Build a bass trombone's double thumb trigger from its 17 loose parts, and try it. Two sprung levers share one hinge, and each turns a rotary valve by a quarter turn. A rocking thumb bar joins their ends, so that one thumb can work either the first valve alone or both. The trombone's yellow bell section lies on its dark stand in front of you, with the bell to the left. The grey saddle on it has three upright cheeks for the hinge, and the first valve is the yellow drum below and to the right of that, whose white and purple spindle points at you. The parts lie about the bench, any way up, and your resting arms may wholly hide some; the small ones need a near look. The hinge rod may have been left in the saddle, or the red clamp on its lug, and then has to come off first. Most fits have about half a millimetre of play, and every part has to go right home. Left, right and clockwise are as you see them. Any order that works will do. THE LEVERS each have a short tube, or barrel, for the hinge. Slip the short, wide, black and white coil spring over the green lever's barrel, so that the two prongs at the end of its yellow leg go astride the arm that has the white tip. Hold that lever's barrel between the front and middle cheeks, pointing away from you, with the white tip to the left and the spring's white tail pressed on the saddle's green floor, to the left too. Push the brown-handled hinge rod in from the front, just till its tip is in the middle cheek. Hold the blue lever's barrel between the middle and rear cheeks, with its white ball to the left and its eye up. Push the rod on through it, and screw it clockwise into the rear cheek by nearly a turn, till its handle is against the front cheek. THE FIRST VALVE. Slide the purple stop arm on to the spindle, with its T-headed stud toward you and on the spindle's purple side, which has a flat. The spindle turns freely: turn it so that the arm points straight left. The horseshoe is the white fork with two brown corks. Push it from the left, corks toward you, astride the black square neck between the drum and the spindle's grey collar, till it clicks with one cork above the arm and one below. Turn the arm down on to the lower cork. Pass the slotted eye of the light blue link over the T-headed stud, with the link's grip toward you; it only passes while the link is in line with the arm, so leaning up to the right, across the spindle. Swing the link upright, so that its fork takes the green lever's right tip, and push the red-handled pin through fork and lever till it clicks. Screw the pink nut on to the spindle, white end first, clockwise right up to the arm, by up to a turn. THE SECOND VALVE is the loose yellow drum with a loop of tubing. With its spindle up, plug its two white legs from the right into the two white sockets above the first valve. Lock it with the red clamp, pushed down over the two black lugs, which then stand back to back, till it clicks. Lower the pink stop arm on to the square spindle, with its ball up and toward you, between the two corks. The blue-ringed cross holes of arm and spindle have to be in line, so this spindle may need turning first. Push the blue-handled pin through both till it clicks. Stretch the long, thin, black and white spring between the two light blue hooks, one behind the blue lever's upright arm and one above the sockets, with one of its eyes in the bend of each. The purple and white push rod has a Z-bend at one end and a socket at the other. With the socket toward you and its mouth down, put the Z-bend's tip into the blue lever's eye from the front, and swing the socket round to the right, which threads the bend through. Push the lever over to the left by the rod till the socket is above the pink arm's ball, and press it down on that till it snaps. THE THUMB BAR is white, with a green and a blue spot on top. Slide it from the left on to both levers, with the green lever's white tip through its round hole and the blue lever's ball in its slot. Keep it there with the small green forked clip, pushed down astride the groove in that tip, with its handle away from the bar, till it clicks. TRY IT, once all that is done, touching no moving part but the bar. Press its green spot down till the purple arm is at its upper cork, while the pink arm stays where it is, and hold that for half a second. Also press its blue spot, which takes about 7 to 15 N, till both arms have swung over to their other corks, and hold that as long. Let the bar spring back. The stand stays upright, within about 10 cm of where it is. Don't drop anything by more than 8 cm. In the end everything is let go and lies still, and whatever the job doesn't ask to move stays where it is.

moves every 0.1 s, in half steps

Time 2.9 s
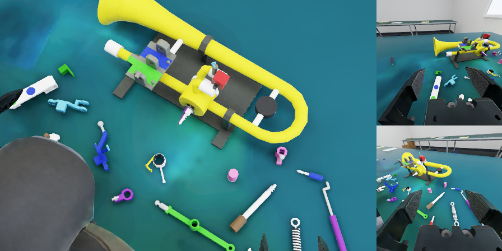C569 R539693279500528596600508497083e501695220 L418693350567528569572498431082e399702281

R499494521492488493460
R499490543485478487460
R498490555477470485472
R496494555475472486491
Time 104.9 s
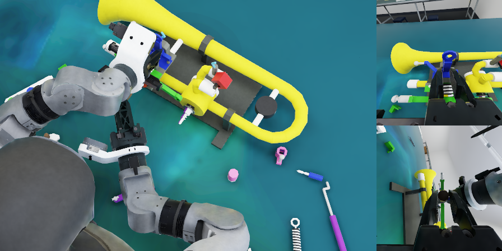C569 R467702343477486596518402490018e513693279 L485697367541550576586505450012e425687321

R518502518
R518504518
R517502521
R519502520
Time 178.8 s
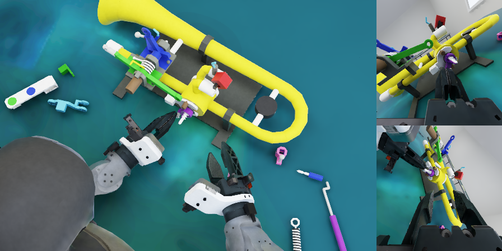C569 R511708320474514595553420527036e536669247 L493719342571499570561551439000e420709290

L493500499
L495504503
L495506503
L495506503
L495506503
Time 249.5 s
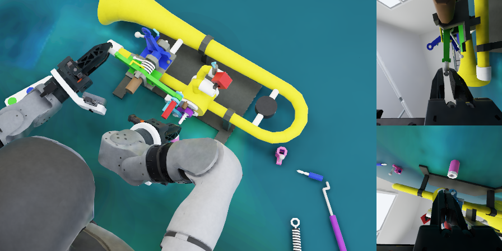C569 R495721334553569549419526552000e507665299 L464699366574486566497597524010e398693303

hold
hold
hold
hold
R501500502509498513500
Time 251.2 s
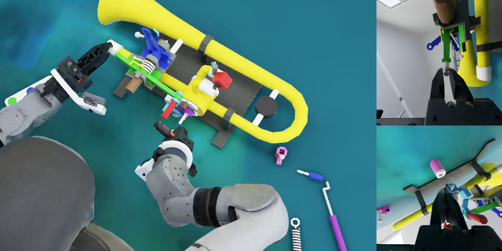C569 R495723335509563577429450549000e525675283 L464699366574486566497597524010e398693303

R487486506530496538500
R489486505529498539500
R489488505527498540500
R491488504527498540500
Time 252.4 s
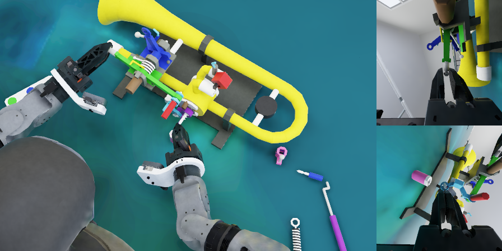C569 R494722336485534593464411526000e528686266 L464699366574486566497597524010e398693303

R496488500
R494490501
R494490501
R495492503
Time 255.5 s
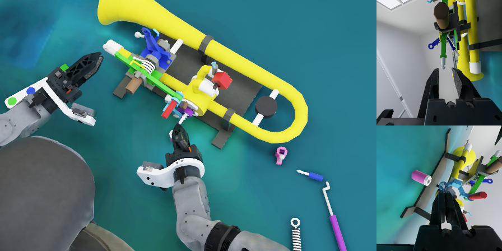C569 R493721336485533593464410526000e528686266 L459700361574487566496597523025e394692299

L496496497
hold
hold
hold
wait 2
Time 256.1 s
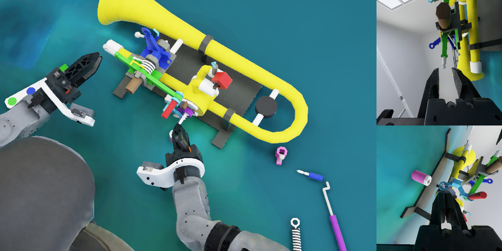C569 R493721336485533593464410526000e528686266 L459699361574487566497597523025e393691298

hold
R489498487 L485500483508514503524
R479498472 L468498467515528508524
R510500457 L462498456510536506512
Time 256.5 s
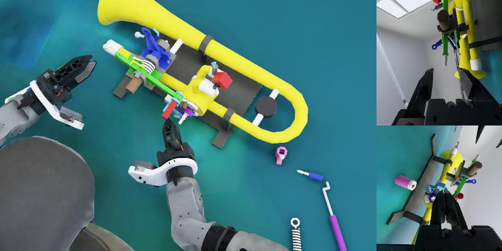C569 R489715335480523595466407515000e528686265 L455699358581485557497596529047e391687298

R562542440482508496500 L468496454501536502500
R561544447480506496500 L479496466496526497500
R560544454479506502500 L489496479485512492500
R573544454479506502500 L497498486477504489500
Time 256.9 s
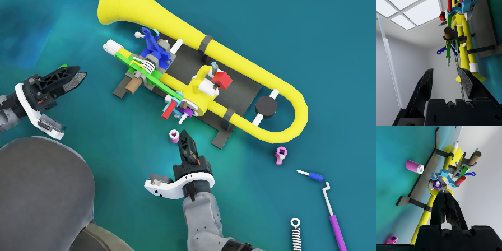C569 R498714329481522596464408514000e533681258 L452698352587485546503597526048e388682298

R585548451478508500500 L498498487472502489500
R585546451478508500500 L503498492472502489500
R591548450476510501500 L504498494470500488500
R593548449477510503500 L505498493470500488500
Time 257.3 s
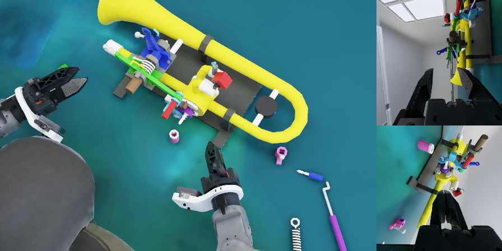C569 R510714323479522595464408514000e536674251 L452698350587487548509599509048e387681297

R565546461479510502500e502482468 L505498493465498488500
R544546471479512502500e498496479 L507498492460498487500
R531538482479512499500 L508498494456498484500
R528538484480510496500 L508498494455496482500
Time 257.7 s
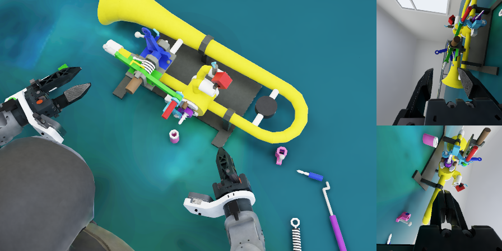C569 R514715322479523595466407515000e536672248 L454697349585492552517598486048e386680296

R528542479480512496500 L509500496455496482500
R528542479480512496500 L507500496456496484500
R523532484484510499500 L506502499458496483500
R514522488489506501500 L506504499458496483500
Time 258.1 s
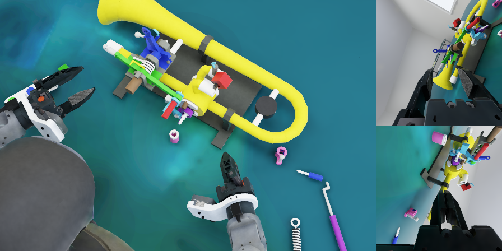C569 R516719320483529594465409522000e536672248 L455696348583497555528589463048e385679296

R509514491494504501500 L507504501455494482500
R504508496 L508508498453494483500
R504502498 L508510498455494482500
R502500499 L507510501455496482500
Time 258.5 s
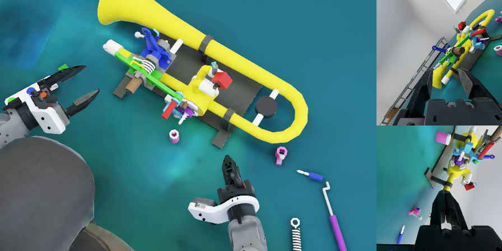C569 R517720319484531594465409524000e536672248 L456697348581503558538573443048e385679295

L507510501455496482500
L509508500455496482500
L511506499455496482500
L511506499455496482500e503510496
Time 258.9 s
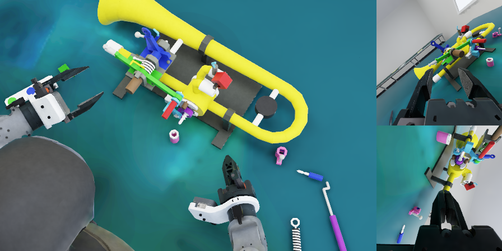C569 R517720319484531594465409524000e536672248 L458698349580510559547551428048e385679295

L511508499455494482500e503510496
L511508499456494484500
L513516496455494487500
L515518495455494487500
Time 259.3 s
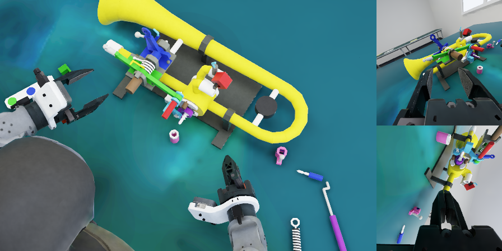C569 R517720319484531594465409524000e536672248 L460699349579518558553526420048e386680296

L519524493456494488500
L521530492454494489500
L523534488453494492500
L524538486452494493500
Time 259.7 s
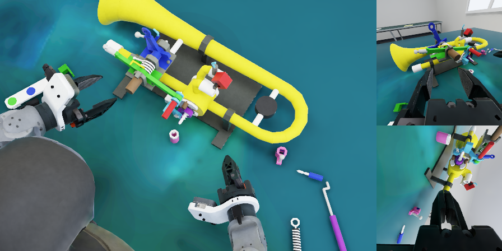C569 R517720319484531594465409524000e536672248 L463703348578528556558501418048e388683298

L536548478452492497500
L544556471453488499500
L551558459470486508500
L552558452487484513500
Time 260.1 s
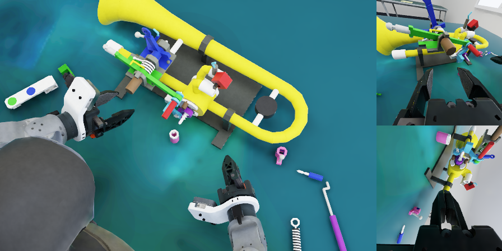C569 R517720319484531594465409524000e536672248 L471712344573541555565483426048e394690300

L555552450500484518500e563570488
L537534466503490514500e546550488
L533532468505490515500
L534532470507488514500
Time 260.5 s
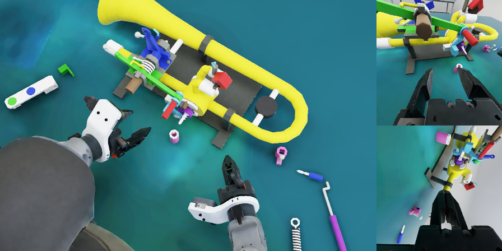C569 R517720319484531594465409524000e536672248 L478718337564546561573489432048e403699299

L544532462506490513500
L532530470507490514500
L529524474505494511500
L527518478504496509500
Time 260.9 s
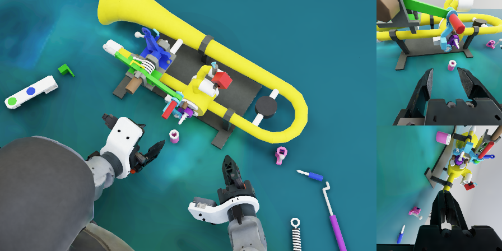C569 R517720319484531594465409524000e536672248 L483723333557549567578495437048e411705296

L523514479505496506500
L521510480504498504500
L519508484
L519504484503500501500
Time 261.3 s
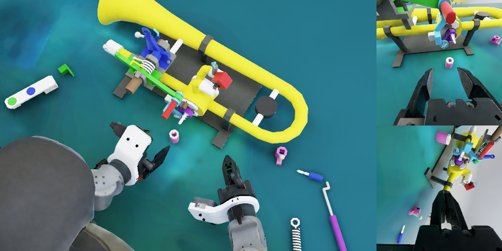C569 R517720319484531594465409524000e536672248 L485726331553550569580500440048e415706295

L519502484
L521500483503500501500
L520502486
L518498487
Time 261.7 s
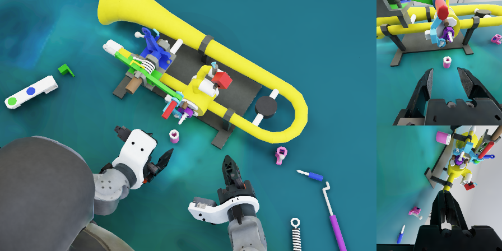C569 R517720319484531594465409524000e536672248 L486727330550550570581501441048e417707294

L513498489
L513494489
L513494489
L513494489
L513494489
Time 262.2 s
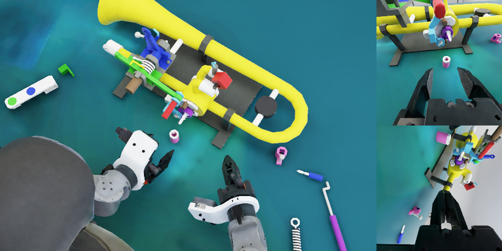C569 R517720319484531594465409524000e536672248 L487727330551550570581501441048e417707294

L510496493
L506496495
L504498498
hold
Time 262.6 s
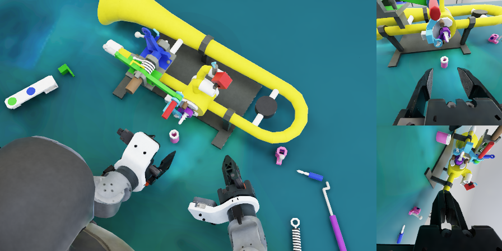C569 R517720319484531594465409524000e536672248 L488726329552549570580501440048e418707294

hold
L511506513499496498485
L521516523500496496485
L521520529501494497492
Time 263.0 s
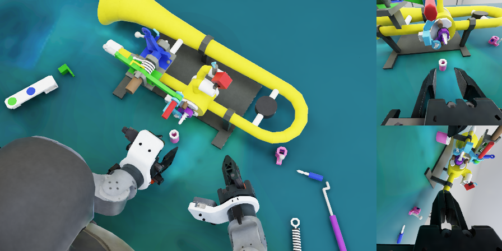C569 R517720319484531594465409524000e536672248 L490728331552549571581500441034e420707294

L516522532
L514518529
L511516526
L506510517
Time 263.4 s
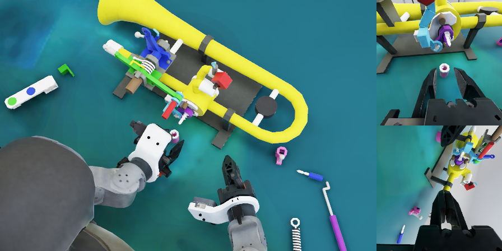C569 R517720319484531594465409524000e536672248 L493731335551548571581500442034e423707295

L502504508
L498500505499498498467
L499498503499500498467
L499498503499500498482
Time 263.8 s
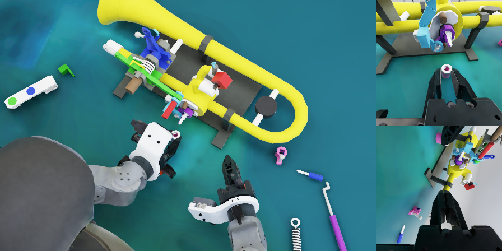C569 R517720319484531594465409524000e536672248 L493731336551548571582500442017e424707296

L499500503499500498484
L499500503500498500484
L498500501500500500484
L498480501
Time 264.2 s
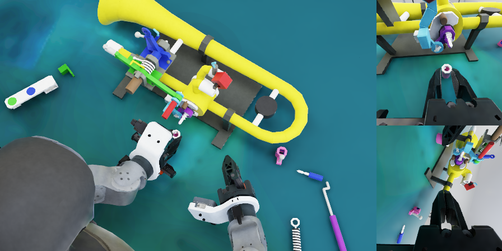C569 R517720319484531594465409524000e536672248 L493730336551548571582499442017e424707296

L500456500
L500440500
L499438498
L499462498
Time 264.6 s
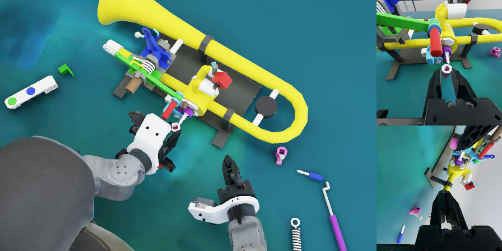C569 R517720319484531594465409524000e536672248 L493721336551548571581499442017e425707298

L499484498e506502495
L502494499e505504493
hold
hold
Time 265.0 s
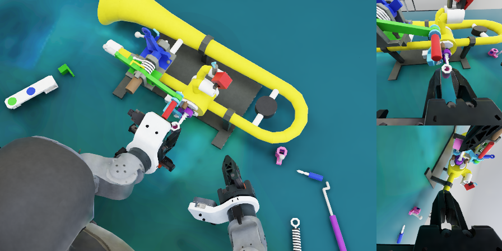C569 R517720319484531594465409524000e536672248 L493720336551548571581499442017e425707298

hold
hold
R487474496503488496534 L493488486497506490490
R474446493504476491534 L487480473493514481490
